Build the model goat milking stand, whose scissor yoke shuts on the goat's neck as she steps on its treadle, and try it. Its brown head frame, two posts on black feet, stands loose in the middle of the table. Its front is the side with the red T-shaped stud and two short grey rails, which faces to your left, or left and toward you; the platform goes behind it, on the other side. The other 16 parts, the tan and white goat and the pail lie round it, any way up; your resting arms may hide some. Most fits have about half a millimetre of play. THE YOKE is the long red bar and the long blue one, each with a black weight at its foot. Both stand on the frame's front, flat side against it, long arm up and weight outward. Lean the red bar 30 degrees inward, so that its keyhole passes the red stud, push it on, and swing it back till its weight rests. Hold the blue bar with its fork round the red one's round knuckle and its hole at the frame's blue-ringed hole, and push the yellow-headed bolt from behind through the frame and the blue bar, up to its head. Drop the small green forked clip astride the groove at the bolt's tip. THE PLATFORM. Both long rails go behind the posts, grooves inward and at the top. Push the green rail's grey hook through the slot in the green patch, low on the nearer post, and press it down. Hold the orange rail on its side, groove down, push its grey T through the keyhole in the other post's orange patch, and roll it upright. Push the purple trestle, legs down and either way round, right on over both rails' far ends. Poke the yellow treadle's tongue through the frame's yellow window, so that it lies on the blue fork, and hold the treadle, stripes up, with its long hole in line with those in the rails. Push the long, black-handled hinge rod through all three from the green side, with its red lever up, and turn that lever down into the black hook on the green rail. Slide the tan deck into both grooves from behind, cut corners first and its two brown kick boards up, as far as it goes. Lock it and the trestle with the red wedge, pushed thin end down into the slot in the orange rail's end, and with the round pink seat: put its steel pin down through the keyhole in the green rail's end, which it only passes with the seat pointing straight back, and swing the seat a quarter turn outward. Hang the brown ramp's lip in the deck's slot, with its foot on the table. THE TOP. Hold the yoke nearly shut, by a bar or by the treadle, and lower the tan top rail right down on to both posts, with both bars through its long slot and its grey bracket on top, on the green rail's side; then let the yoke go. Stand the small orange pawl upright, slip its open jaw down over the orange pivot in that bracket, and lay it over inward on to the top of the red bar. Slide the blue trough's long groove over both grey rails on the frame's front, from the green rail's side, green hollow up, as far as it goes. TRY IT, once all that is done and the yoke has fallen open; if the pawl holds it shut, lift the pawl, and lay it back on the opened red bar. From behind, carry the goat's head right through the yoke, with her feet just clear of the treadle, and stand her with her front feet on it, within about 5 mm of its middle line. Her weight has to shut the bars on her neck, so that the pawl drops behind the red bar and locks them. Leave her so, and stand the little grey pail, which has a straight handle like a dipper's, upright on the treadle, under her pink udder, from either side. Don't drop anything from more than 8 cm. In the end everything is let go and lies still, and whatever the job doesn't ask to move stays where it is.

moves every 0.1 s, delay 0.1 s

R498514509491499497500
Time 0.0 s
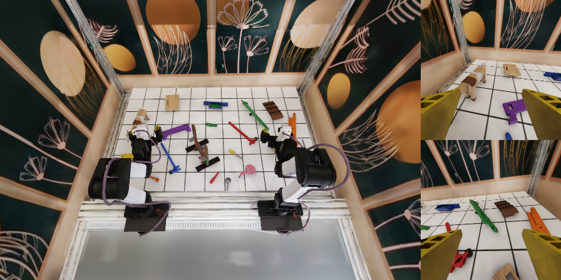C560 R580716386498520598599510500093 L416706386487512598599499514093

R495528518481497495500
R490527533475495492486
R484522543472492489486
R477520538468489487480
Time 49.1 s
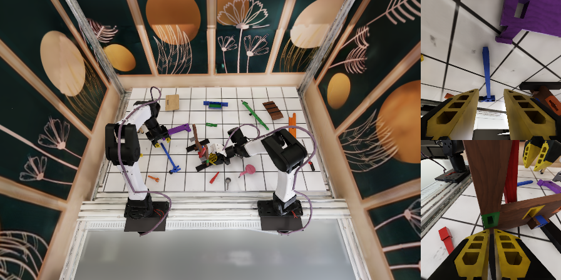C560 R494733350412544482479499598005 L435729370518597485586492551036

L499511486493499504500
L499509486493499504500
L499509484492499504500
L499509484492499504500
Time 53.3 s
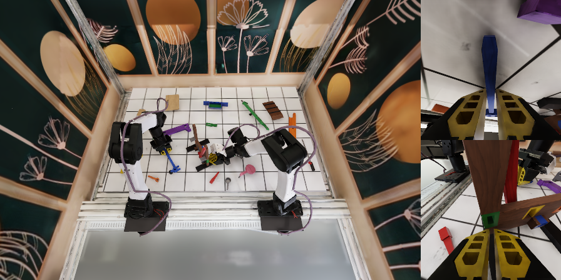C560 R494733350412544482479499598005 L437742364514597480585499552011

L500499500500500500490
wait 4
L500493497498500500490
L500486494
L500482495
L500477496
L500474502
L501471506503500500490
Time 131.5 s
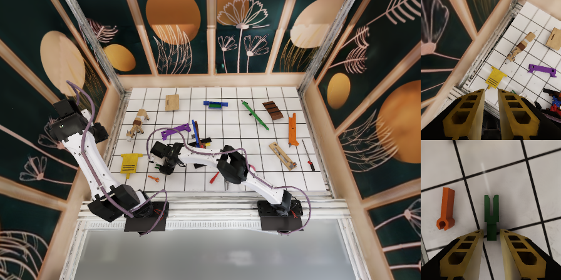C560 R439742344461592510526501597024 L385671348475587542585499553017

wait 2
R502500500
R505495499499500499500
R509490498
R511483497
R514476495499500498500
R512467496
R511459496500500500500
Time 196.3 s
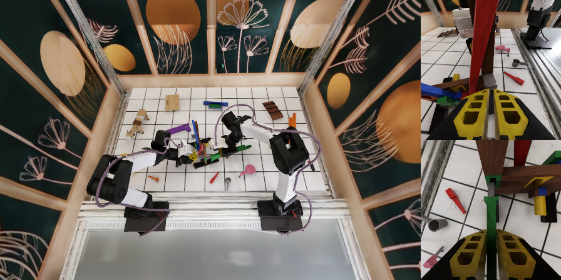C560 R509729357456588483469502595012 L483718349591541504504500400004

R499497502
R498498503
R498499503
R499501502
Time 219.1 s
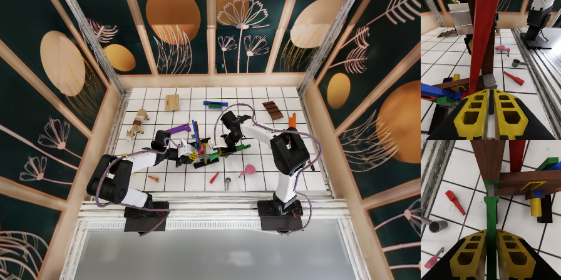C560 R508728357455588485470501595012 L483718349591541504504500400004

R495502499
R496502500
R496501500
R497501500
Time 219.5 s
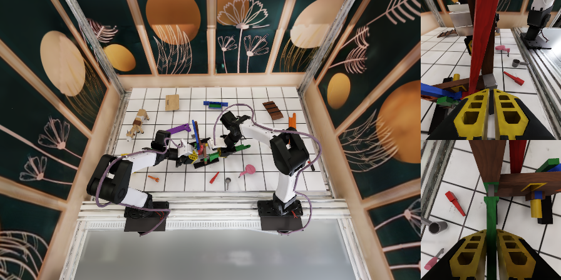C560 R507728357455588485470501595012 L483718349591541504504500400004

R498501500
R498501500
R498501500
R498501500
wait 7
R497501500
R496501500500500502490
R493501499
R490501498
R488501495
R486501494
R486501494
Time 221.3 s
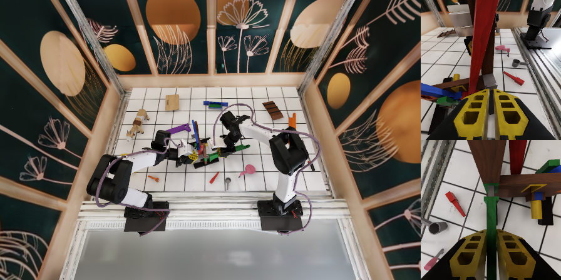C560 R507728357455588484470502595012 L483718349591541504504499400004

R486501494
R487501495
R487501495
R487501495
R487501495
R487501495
R487501495
R487501495
R487501495
R487501495
R487501495
R487501495
R487502495
R488502495
R489501494
R489501494
R489500495
R489500497
R489501498
R490502498
R491502497
R492503496
R492502496
R493501495
R492501496
R492500497
R492501497
R492501497
R492501497
R492501497
R492501497
R492501497
R492501497
R492501497
R492501497
R492501497
R492501497
R492501497
R492501497
R492501497
R492501497
R492502497
R492502497500500503490
R492501496500500503490
R493501495
R492500497500500503490
R492500498500500503490
R491501499501500504490
R491502500501500504490
R492503499501500504490
R492503497500500503490
R493502496500500503490
R493501495500500503490
R493501497500500503490
R492500498500500503490
R492501498500500503490
R492501498500500504490
R492501498500500504490
R492501498500500503490
R492501498500500503490
R492501498500500503490
R492501498500500503490
R492501498500500504490
R492501497500500503490
R492501498500500503490
R492501498500500503490
R492501498500500504490
R492501498500500504490
R492501498500500504490
R492501498500500503490
R492502497500500503490
R492503497500500504490
R493502496500500503490
R493501495500500503490
R493500497500500503490
R492499499501500504490
R491501500501500504490
R490502501501500504490
R491503499501500504490
R492504497501500504490
R493502496500500504490
R493501495500500503490
R493500497500500503490
R492500499501500504490
R492501498501500504490
R492501498501500504490
R492502498501500504490
R492502498501500504490
R492502498501500504490
R492502498501500504490
R492502498501500504490
R492501498501500504490
R492502498501500504490
R492501498501500504490
R492502498501500504490
R492502498501500504490
R492502498501500504490
R492501498501500504490
R492501498501500504490
R492502498501500504490
R492503498501500504490
R493502496500500504490
R494500494500500504490
R493500497501500504490
R492499499501500504490
R491501500501500504490
R490502502501500504490
R491503499501500504490
R492504497501500504490
R493502496501500504490
R494500494500500504490
R493500497501500504490
R492500499501500504490
R492501498501500504490
R492501498501500504490
R492501498501500504490
R492501498501500504490
R492501498501500504490
R492501498501500504490
R492501498501500504490
R492501498501500504490
R492501498501500504490
R492501498501500504490
R492501498501500504490
R492501498501500504490
R492501498501500504490
R492501498501500504490
R492501498501500504490
R492502498501500504490
R492503498501500504490
R493502496501500504490
R494500494500500504490
R493499497501500504490
R492498499501500504490
R491500501501500504490
R490502503502500504490
R491503500501500504490
R492504497501500504490
R493502495501500504490
R494500494501500504490
R493500496501500504490
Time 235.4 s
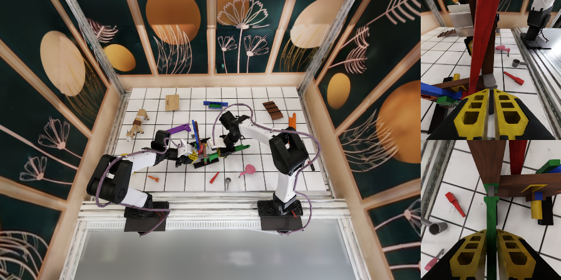C560 R507728357455588484470502595012 L483718349591541504504499400004

R492499499501500504490
R492500498501500503490
R495501499
hold
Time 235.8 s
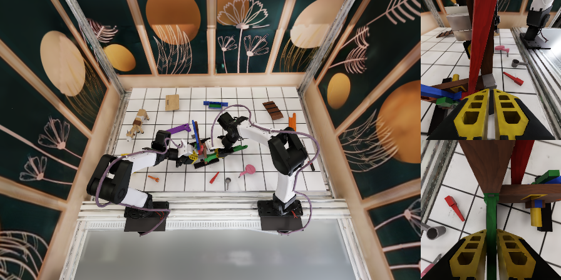C560 R504728356454587484468500595012 L484718348591541503504499400004

R503500502 L498500501
R503500501 L498500501
R503500502 L498500501
R503499502
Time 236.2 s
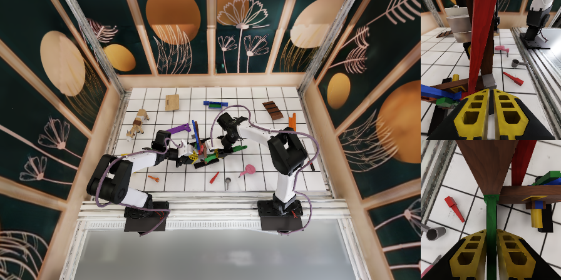C560 R504729356454587484468500595012 L484718348591541503504499400004

R503499502
R503498502
R503497502
R502496501
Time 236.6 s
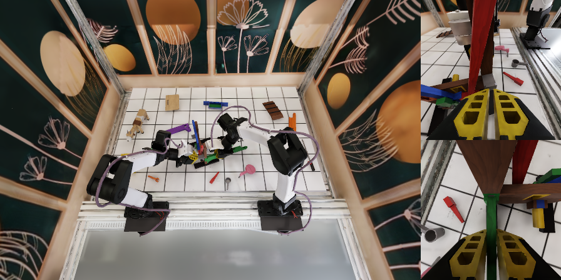C560 R504730356453587484469500595012 L484718348591541503504499400004

R502496500
R501496501
R501496501
R501496501
R501496502
R499498502501500502490
R498500502
R499503501
R500506500500499501490
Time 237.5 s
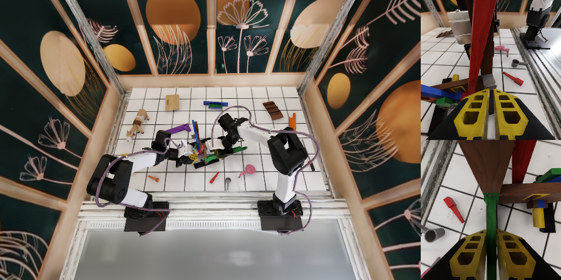C560 R504730356452586484469501595012 L484718348591541503504499400004

R500506499
R500506500
R500506500
R500506500
R500506500
R500506500
R500505500
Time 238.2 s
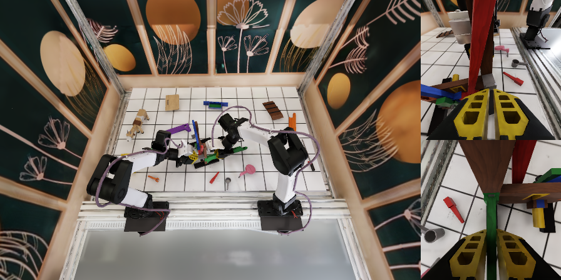C560 R504730356452586484469500595012 L484718348591541503504499400004

R500505499
R500505499
R500505499
R500505499
R500505499
R500505499
R500505499
R500505499
R499505499
R499505499
R499505500
R499505501
R500505501501500499490
R501505502
R501506500
R500506499
R499506499
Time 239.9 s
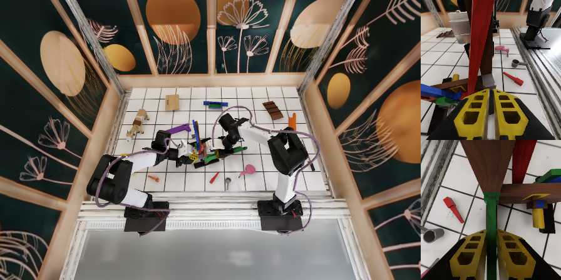C560 R504730356451586484469500595012 L484718348591541503504500400004

R499506500
R500506501
R500506502
R500506502
R501506501
R501506501
R501506501
R501506501
R501506501
R501506501
R501506501
R501506501
R501506501
R501506501
R501506501
R501506501
R501506501
R501506501
R501506501
R501506501
R500506500
R499506500
R499506501
R499507502
R500507502
R502507502
R501507501
R501507499
R500507499
R498507499
R499507500
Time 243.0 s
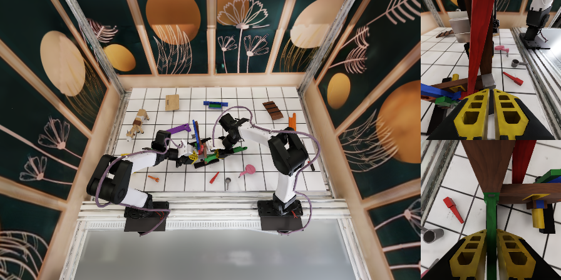C560 R504730356450585484469500595012 L484718348591541503504499400004

R499507501
R500507501
R500507501
R500507501
R500507500
R500507500
R500507501
R500507500
R500507501
R500507500
R500507500
R500507500
R500507500
R500507500
R500507500
R500507501
R500507500
R501507500
R499507499
R498507499
R499507500
R499507502
R500507502
R502507502
R501507500
R501507498
R499507498
R498507498
R498507500
R499507501
R500507501
R500506500
R500507500
R500507500
R500507500
R500507500
R500506500
R500507500
R500507500
R500507500
R500507500
R500506500
R500507500
R500507500
R500507500
R500507500
R500507499
R499507499
R497507498
R498507500
R498507502
R500507502
R502507502
R501507500
R501507498
R499507498
R497507498
R498507500
R499507502
R499507501
R500507500
R500507500
R500507500
R500507500
R500507500
R500507500
R500507500
R500507500
R500507500
R500507500
R500507500
R500507500
R500507500
R500507500
R500507500
R500507499
R499507498
R497507498500500498490
R497507500
R498507502
R500507502
R502507502
R501507500
R501507498500501498490
R498507497
R497507498
R498507500
R498507502500500498490
R499507501
R499507500
R499507500
R499507500
R499507500
R499507500
R499507500
R499507500
R499507500
R499507500
R499507500
R499507500
R499507500
R499507500
R499507500
R500503500500500499490
R500500500500500500490
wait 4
R500500500500500498490
R501500500500500497490
R500500500500500497490
R500501501500500497490
R500502501501500496490
R500503501501500496490
R500503501501500496490
R499504501501500496490
R499504501501500496490
R500505500500500497490
R500505500500500497490
R499505500500500497490
R500505500500500497490
R500505500500500497490
R499505500500500497490
R500505500500500497490
R500505500500500497490
R500505500500500497490
R500505500500500497490
R500505500500500497490
R500505500500500497490
R500505500500500497490
R500505500500500497490
R500503500500500497490
R500500499
R501500500501500496490
R501501500501501495490
R501501500502501494490
R501501500502501493490
R501501500502501493490
R501501500502501492490
R500501500503501492490
R500501501503500492490
R499501501503500493490
R498501501503500493490
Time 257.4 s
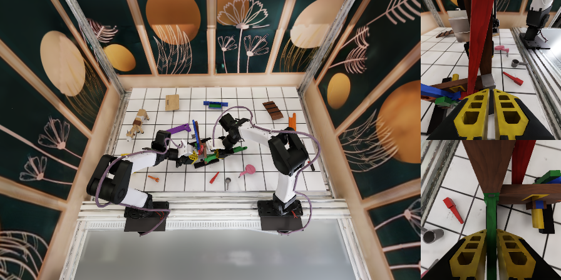C560 R504730356450585484469500595012 L484718348591541503504499400004

R498501501503500494490
R498502501502500495490
R498502501502500496490
R499503500501500497490
R499504500501500497490
R500504500501501497490
R500504500501501497490
R500504500501501497490
R500504500501501497490
R500504500501501497490
R500504500501501497490
R500504500501501497490
R500504500501501497490
R500504500501501497490
R500504500501500497490
R500504500501500497490
R500504500500501497490
R500504500501501497490
R500504500501501497490
R503505499500500497490
R505506499500500496490
R507508499500501495490
R509511499500501493490
R510511498500501493490
R510512498499501493490
R509512498499501493490
R509512497499501493490
R509512497499501494490
R508512497498501494490
R508512497498501494490
R507512497498500494490
R508512497499501494490
R509512497499501493490
R509513497499501493490
R509513497499501493490
R507510498499501494490
R505508498499500496490
R504506498499500497490
R503504499
R503504499
R503504499
R503504499
R503504499
R503504499
R503504499
R503504499
R503504499
R503504499
R503504499
R503504499
R503504499
R503504499
R501502499500500499490 L494498495500501501500
R499500500500500501490 L487497490499503501500
L482497490499503500525
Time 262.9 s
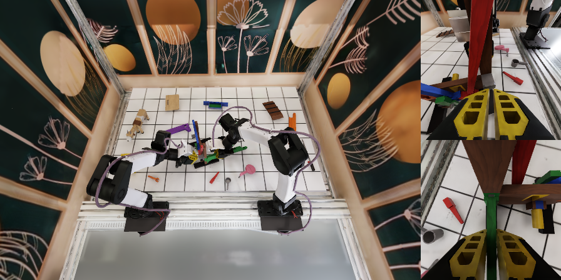C560 R503730356450585484469499595012 L483718348591542503504499400004

L482497491500504499525
L483497495500503499538
L484494498501502498526
L491492501502502498513
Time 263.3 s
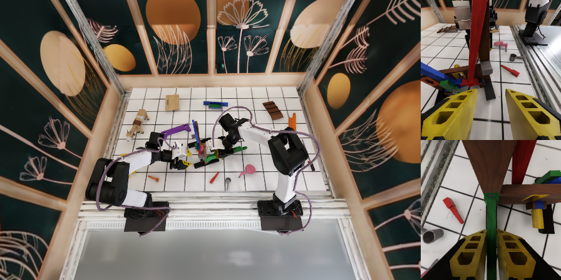C560 R503730356450585484469499595012 L476719347590543504505498400047

L497492502502501498500
L502493501
L502493502
L502493501
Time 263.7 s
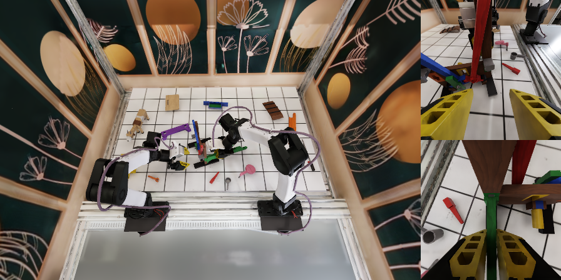C560 R503730356450585484469499595012 L474719347590543505505500400054

L502493501
L502493501
L502493501
L502493502
L502494501
L501497500
hold
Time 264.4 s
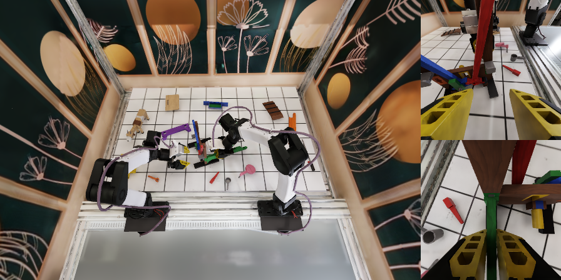C560 R503730356450585484469499595012 L474717348591541504505501400054

hold
hold
hold
hold
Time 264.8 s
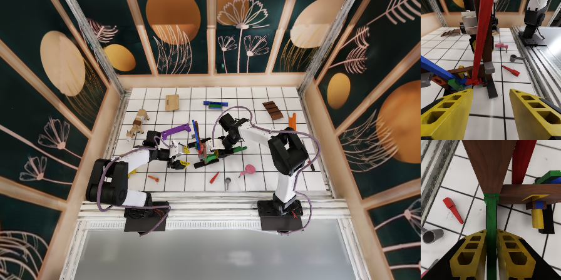C560 R503730356450585484469499595012 L474717348591541504504500400054

R501500500500500499490
R502500500500500497490
R501500500500500496490
R501499500501500496490
R501498500501500496490
R500498501502500495490
R500498501502500496490
R500497501501501497490
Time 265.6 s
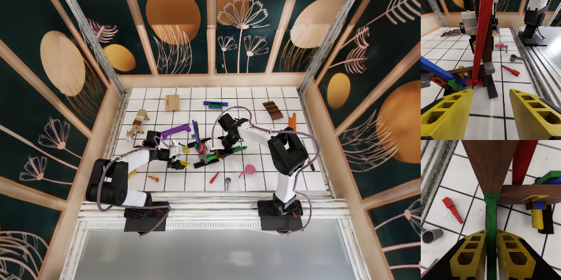C560 R503730356452586485468499595012 L474717348591541504504500400054

R501495501
R501495501
R501495501
R501495501
R501495501
R501495501
R501495501
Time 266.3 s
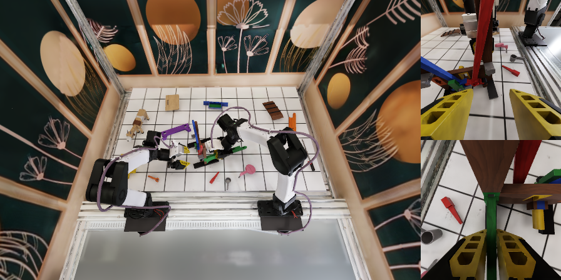C560 R503730356453587485469499595012 L474717348591541504504500400054

R500495502
R500496502
R500496502
R500496502
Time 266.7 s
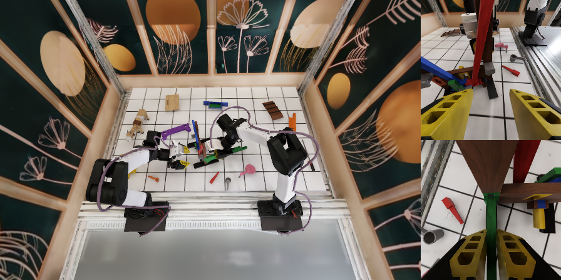C560 R503730356454587485470500595012 L474717348591541504504500400054

R500496502
R500496502
R500496502
R500496502
R500497502
R499497501
R499497501
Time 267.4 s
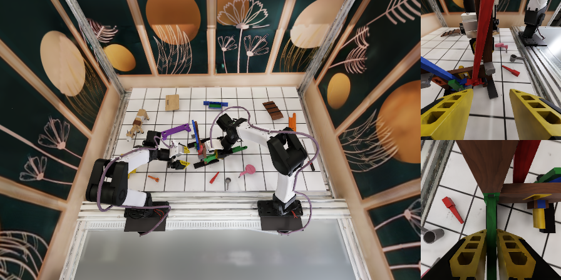C560 R503730356454588485469500595012 L474717348591541504504500400054

R499497501
R499497501
R499497501
R499497501
R499497501
R499498501
R499498500
R498498500
R497499500500499503490
R498499500500499503490
R498500500500499504490
R498501500499500504490
R498502500499500504490
R498503499498500504490
R499504498497501504490
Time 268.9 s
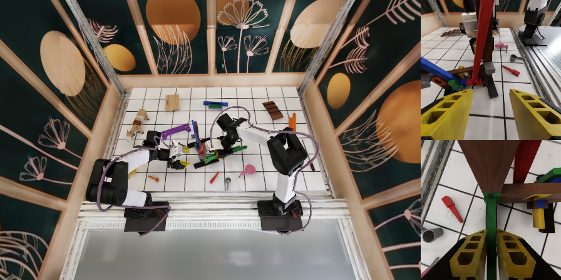C560 R503730356454588486468499595012 L474717348591541504504500400054

R499504498497501504490
R499504497497501504490
R499504497497501504490
R499504497497501504490
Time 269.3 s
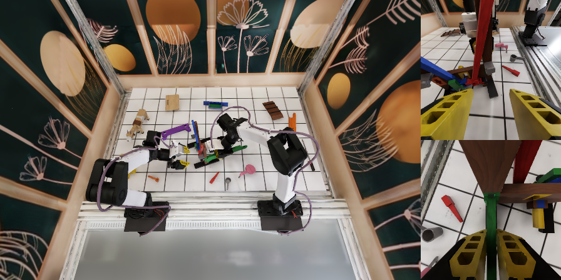C560 R504730356454588486468499595012 L474717348591541504504500400054

R499504497497501504490
R499504497496502503490
R498503497497501503490
R499503497497501502490
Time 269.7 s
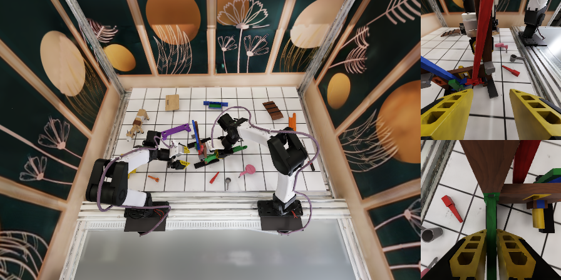C560 R504730356452587485468499595012 L474717348591541504504500400054

R499504497
R499503497
R499503498
R500503498
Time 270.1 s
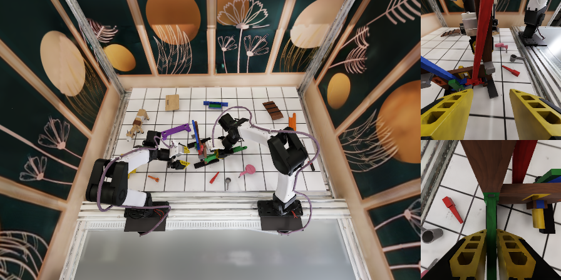C560 R503730356451586484469499595012 L474717348591541504504500400054

R500503499
R500503499
R500503499
R500503499
R501503499
R501503499
R501503499
R501503499
R501503499
R501502499500500497490
R501501499501500495490
R501501500501500496490
R500500500501500496490
R500500500501500496490
R500500500501500496490
R500500500501500496490
R500500500501500496490
R500500500501500496490
R500500500501500496490
R500500500501500495490
R501499499501500494490
R501498500501500495490
R501497501502499496490
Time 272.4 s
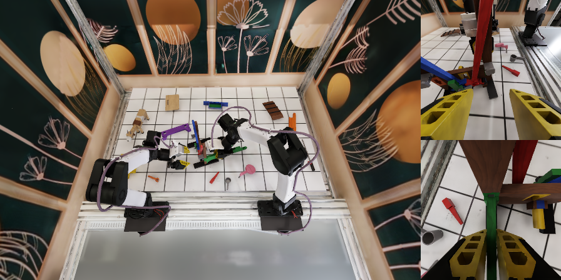C560 R503730356451586485470500595012 L474717348591541504504500400054

R501497502502499496490
R501497502502499497490
R501497502502499497490
R501497503502498497490
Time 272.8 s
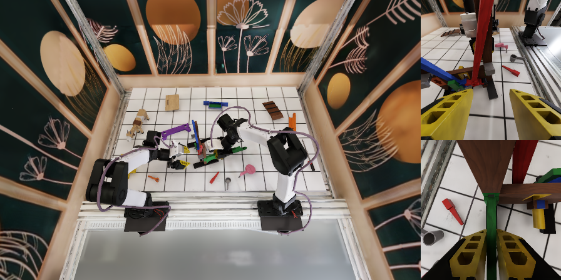C560 R503730356452586485470500595012 L474717348591541504504500400054

R501497502502498497490
R501498502502498498490
R501499502
R501499502
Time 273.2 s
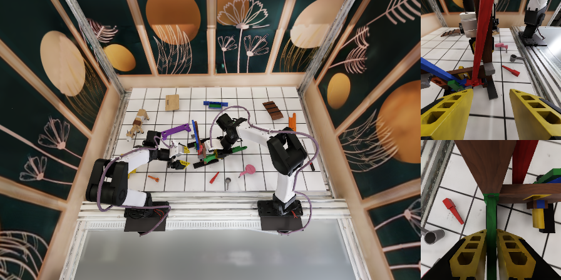C560 R503730356454587485470501595012 L474717348591541504504500400054

R501499502
R501499502
R501499502
hold
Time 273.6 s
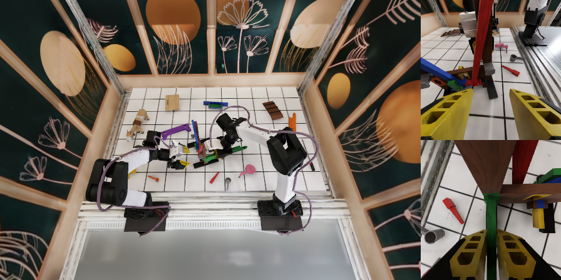C560 R503729356454588485470501595012 L474717348591541504504500400054

hold
R500500502
R501501502502500499490
R501502501
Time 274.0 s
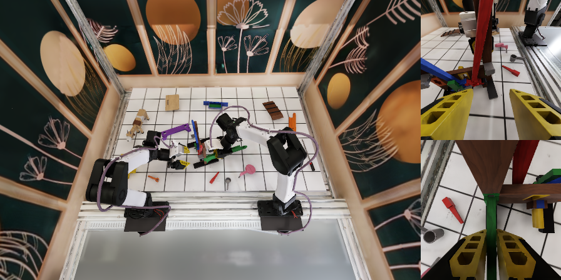C560 R503729356454588485469500595012 L474717348591541504504501400054

R501503501
R501503501
R500503500
R500503501
R501503501
R501503501
R500503500
R501503500
R501503500
R502503499
R502503499
R501503499
R501502499
R501502499
R501502499
R501502499
R501502499
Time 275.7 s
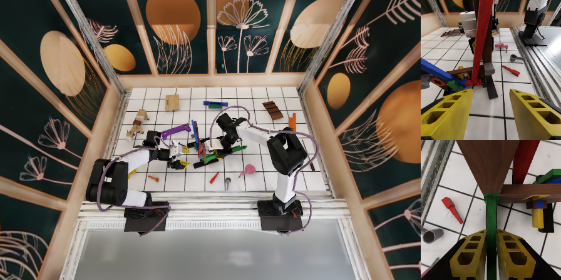C560 R503729356454588486469499595012 L474717348591541504504501400054

R501502499
R502502499
R502502499
R502502499
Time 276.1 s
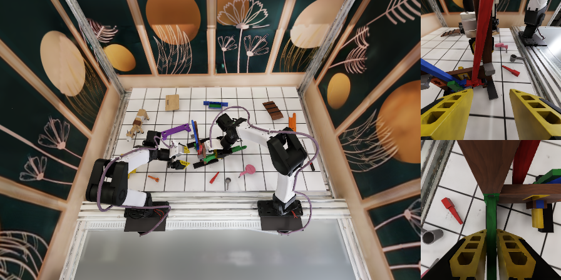C560 R503730356454588486469499595012 L474717348591541504504501400054

R502503500
R502505500
R502504500
R502504499
R502504499
R502504499
R502504499
R502504499
R502504499
R502505499
R502505499
R502504499
R502504499
R502504499
R502504499
R502504499
R502504499
R502504498497500499490
R502505497495500499490
R502505497494500499490
R501504498494500500490
R501505499494500500490
R501505500494500500490
R501505500495500500490
R501505501496500500490
R501505500495500500490
R501505499494500500490
R501505499494500500490
R501505500494500500490
R501505500495500500490
R501505500495500500490
